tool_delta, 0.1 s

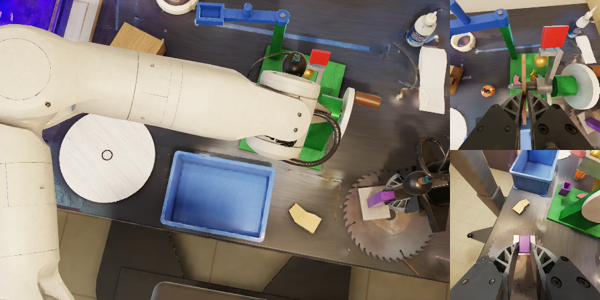R 285 965 146, -50 87 -5, -12 0 99, 18. L 102 904 308, 11 92 38, 96 0 -27, 6. Camera 1068, 0 97 23, 100 0 0

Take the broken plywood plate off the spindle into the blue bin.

R518509510498501502482 L500485500500500500494
